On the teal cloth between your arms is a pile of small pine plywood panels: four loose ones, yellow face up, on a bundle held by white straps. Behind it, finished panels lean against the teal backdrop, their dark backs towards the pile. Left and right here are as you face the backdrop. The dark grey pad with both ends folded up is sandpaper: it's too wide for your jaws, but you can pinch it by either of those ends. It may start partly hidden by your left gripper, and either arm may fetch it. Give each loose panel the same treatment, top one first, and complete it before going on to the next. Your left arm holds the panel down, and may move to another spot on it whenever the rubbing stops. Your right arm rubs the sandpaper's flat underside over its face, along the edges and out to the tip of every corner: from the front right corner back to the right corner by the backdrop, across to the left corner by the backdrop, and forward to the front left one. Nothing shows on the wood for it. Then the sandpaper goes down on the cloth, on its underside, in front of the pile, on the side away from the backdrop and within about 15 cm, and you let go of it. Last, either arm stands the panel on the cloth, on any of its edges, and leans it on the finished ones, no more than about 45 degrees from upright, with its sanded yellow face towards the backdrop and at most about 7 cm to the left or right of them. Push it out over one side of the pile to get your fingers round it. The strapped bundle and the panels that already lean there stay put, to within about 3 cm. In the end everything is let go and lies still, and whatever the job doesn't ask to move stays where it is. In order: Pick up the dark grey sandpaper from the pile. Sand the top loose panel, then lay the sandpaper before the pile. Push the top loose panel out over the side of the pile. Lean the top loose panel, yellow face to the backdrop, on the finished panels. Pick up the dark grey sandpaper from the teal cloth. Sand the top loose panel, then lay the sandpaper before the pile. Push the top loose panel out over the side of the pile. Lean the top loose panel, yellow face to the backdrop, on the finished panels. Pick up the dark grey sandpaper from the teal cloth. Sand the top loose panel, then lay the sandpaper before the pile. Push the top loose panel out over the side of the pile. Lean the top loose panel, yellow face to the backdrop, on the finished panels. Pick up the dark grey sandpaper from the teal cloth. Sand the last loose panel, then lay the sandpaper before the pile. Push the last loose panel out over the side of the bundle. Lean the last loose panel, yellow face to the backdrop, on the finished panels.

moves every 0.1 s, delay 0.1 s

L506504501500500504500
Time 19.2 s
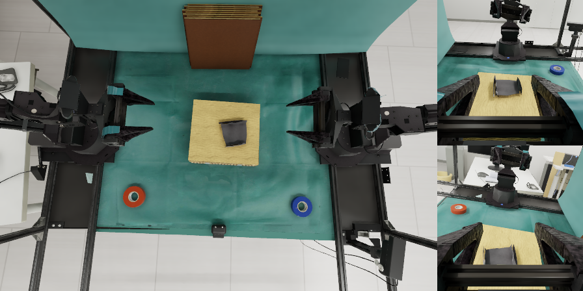C580 R546626285400501500500485599063 L461625286600501501501496400062

L512509502500499509500
L525515504500499516495
L534518506500498521495
L544525508500498528492
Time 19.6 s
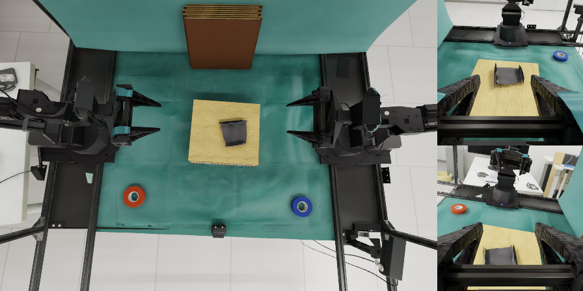C580 R546626285400501500500485599063 L468633287598520502503497400059

L551528509500498532494
L554531509499498533491
L555531510500498532494
L555529510500498530492
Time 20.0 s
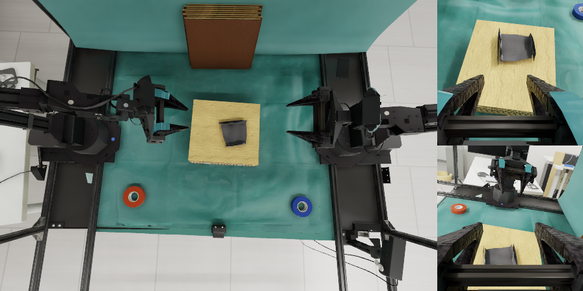C580 R546626285400501500500485599063 L486647290581559504507497400048

L556527510500498528494
L554526509499498525492
L552524510499498523494
L544517508500498518494
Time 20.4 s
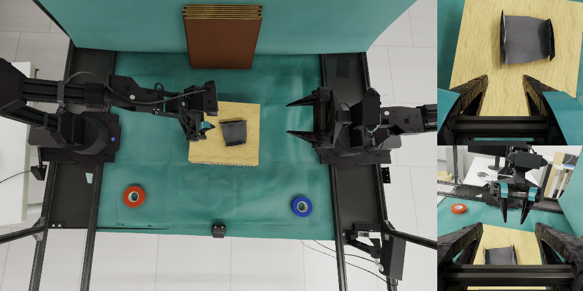C580 R546626285400501500500485599063 L504661293554584504509499400039

L537510508500498513500
L527501505500498507500
L519496504500499503500
L512489503
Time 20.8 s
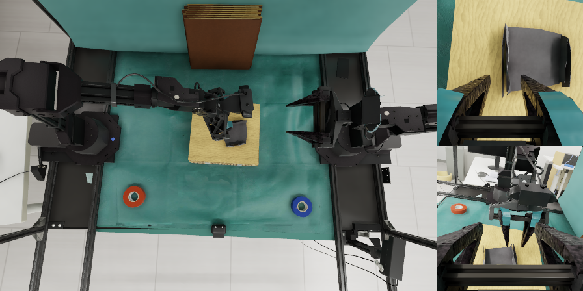C580 R546626285400501500500485599063 L513669295540592505510500401036

L508485502
L505483501501499497500
L504483501501500496500
L504484500501500496500
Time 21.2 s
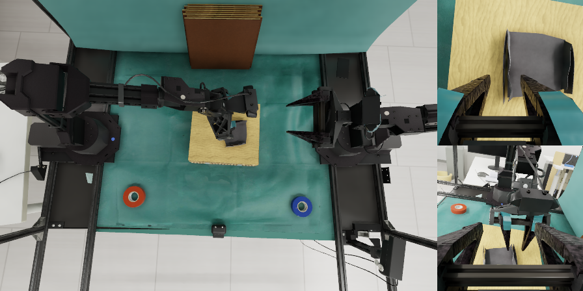C580 R546626285400501500500485599063 L514669296538592505511501401036

L505483500500500496500
L504485499500500496500
L502487499
L501491499
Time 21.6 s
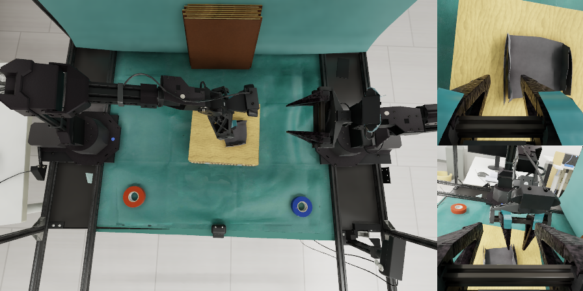C580 R546626285400501500500485599063 L515667296540591505511501401036

L501494499
L500497500
hold
hold
